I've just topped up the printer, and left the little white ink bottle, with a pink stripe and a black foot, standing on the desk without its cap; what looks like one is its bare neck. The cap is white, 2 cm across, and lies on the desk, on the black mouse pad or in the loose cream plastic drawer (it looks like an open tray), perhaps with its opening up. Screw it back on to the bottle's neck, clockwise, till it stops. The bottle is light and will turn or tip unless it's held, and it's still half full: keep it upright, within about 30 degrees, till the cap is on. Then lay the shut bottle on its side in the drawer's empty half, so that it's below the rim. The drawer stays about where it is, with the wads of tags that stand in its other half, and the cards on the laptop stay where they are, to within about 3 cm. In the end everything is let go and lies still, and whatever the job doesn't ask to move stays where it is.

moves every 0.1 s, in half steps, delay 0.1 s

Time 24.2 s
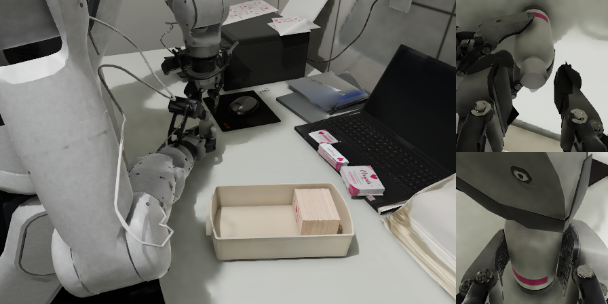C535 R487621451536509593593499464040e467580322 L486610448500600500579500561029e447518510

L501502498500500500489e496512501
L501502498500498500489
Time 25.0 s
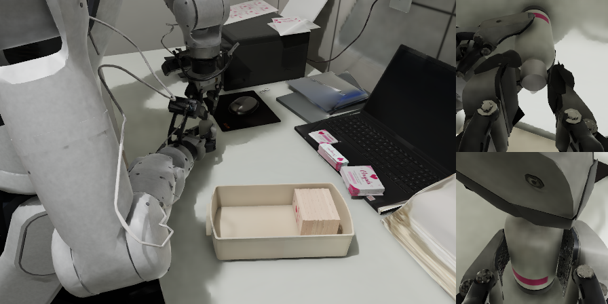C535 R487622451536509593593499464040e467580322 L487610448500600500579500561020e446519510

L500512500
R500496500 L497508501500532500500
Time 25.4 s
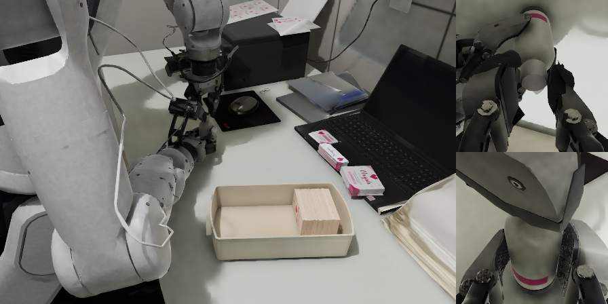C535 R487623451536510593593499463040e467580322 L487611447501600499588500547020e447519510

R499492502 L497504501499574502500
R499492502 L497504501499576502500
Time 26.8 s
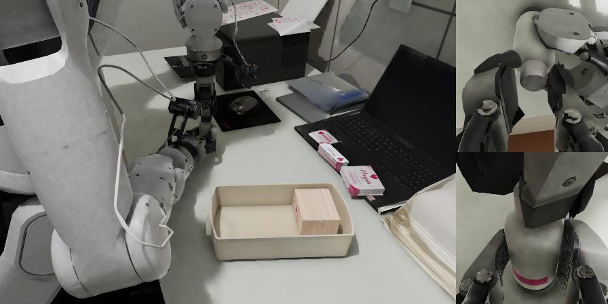C535 R487622451536509593593499463040e467580321 L487612448500600499505499400020e460493497

L498500506502576501500
L499500504502576501500
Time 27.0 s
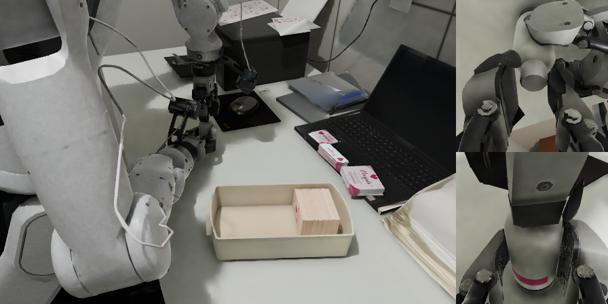C535 R487622451536509593593499463040e467580322 L487612448500600499476499403020e462488493

L499500504502578501500
L499498502502578501500e506486483
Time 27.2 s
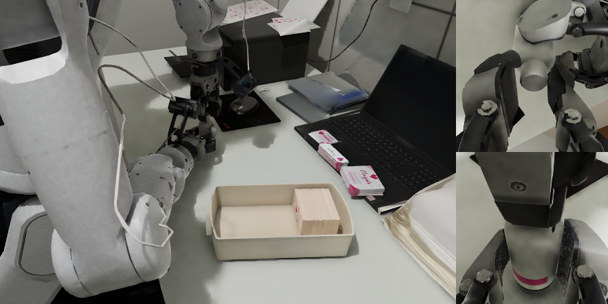C535 R487622451536509593593499463040e467580322 L487612448499600500450499414020e463484489

L499498502500576500500e503492491
R501504496 L500500500500576500500
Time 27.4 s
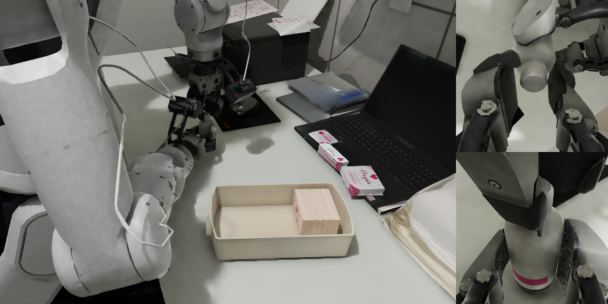C535 R487621452536509593593499464040e467580322 L487611448500600500422500437021e464482486

R499506496 L498500499500576500504
R499506496 L499496502500544500500e499492496
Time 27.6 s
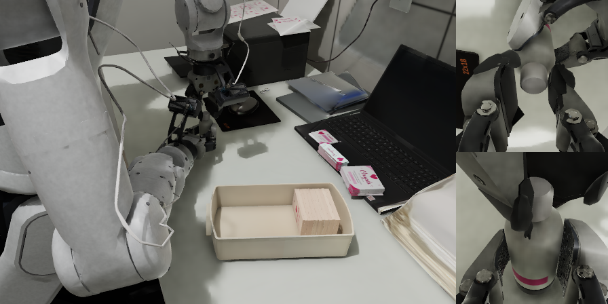C535 R487621452536509593593500464040e467580322 L487611448500600500408500462021e464481485

R501506496 L499492502500510500500e495498507
R502508494 L500496500
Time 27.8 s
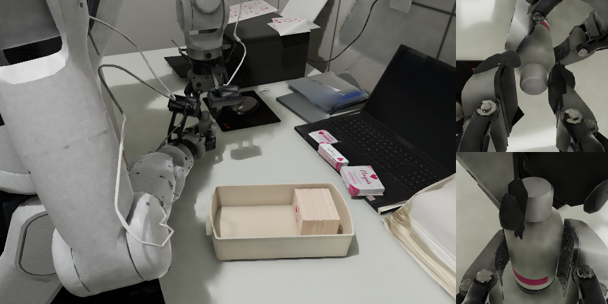C535 R486620452536508593593500464040e467580322 L487611448499600500406499466021e464481484

R502512494
R502512494
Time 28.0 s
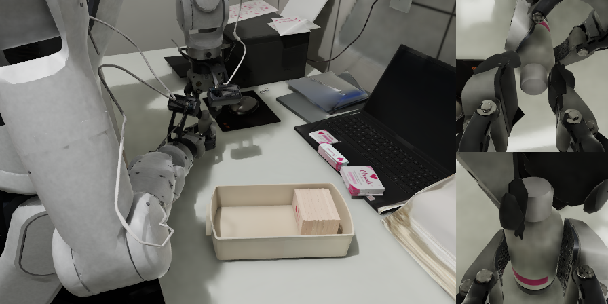C535 R486620452536508593593500464040e467580322 L487611448500600500406500466021e464481485

R502510494
R502510494
R501510496
R501510496
R501508496
R501508496
R501508496
R501508496
R501508496
R501508496
R501508496
R501508496
R501508496
R501508496 L500498500500500500528
R501508496 L500498500500500500528
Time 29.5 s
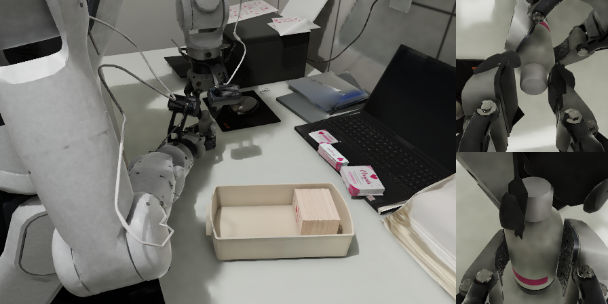C535 R487622451536509593593499464040e467580322 L487610448500600500406500466029e464480485

L500500500500500500519
R496488505
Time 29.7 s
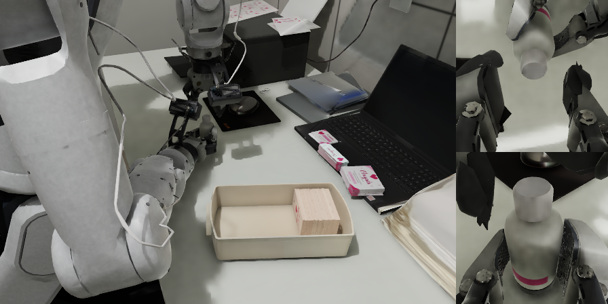C535 R487623451537510593593499463040e467580321 L487610448500600500406500466046e464480485

R496490505
R499494504
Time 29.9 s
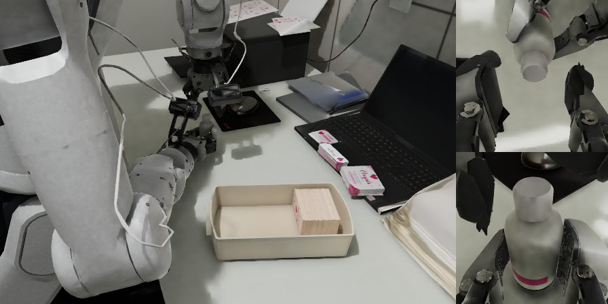C535 R487622451536509593593499463040e467580322 L487610448500600500406500466047e464480485

R499496504
L498478499
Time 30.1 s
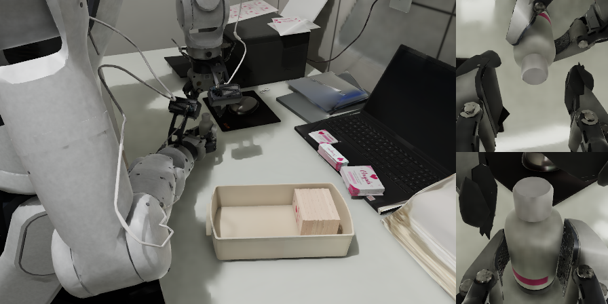C535 R487622451536509593593499463040e467580322 L487610448500600500406500466047e464480485

L498454499
L498440529501502492505
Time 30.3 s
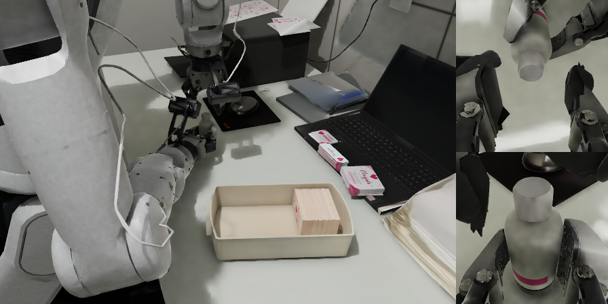C535 R487621451536509593593499463040e467580322 L486606448499600500406499466047e461477486

L494438557503502486505
R509484480490502505490 L485446578503498486509
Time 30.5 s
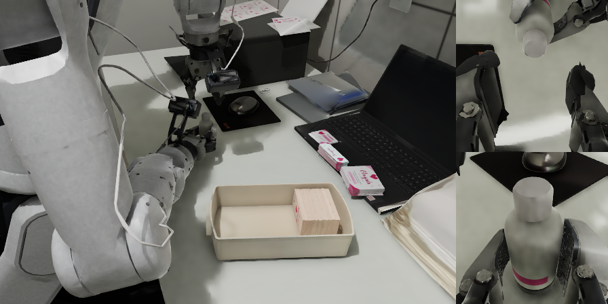C535 R487621451536509593593499463040e467580321 L486602452502600501406503467050e458473488

R519468458481502510490 L485454584503498484506e413470565
R532444433474502514490 L486468569505498487506e424484558
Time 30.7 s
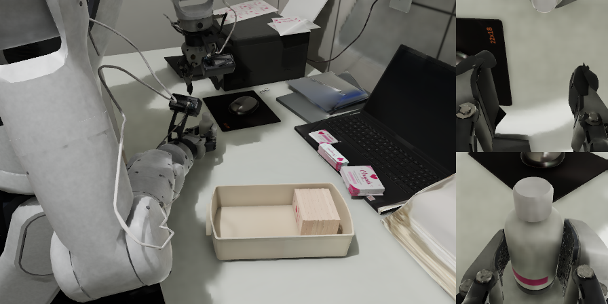C535 R488619447536517592593501463040e469578316 L485596462510600502406510467057e448468495

R543434420465502515490 L487476548501498492500
R547430410460502516490 L495488526
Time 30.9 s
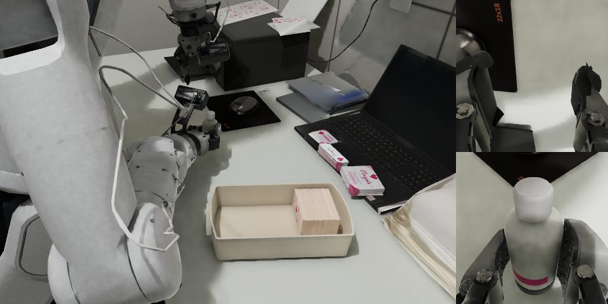C535 R491614439535533588593502462040e474573308 L483593467513599503407513467059e442467499

R547438404458504517490 L499496510
R544456401453504519490e538440446
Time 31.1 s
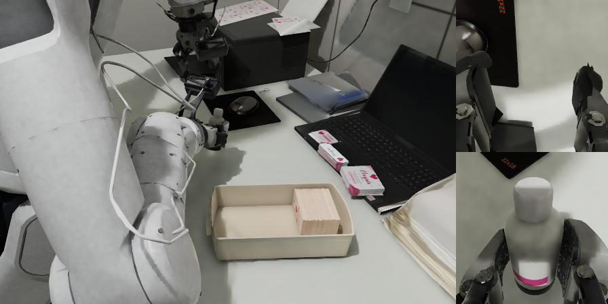C535 R495609429533549580592503461040e479566301 L483593468513599503407513466059e440467500

R542472400450504521490e535446461
R542484400450504522490
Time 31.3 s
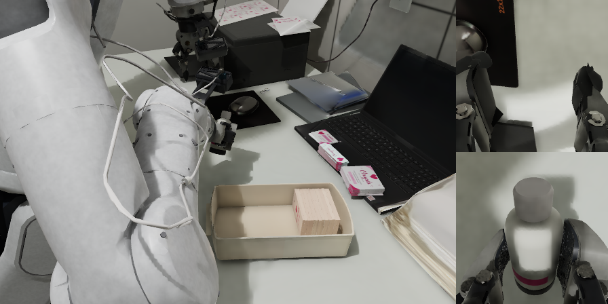C535 R497608421530563572591503460040e482562298 L483593468513599503407513466059e440467500

R542492400448504522490
R543492403448504520490
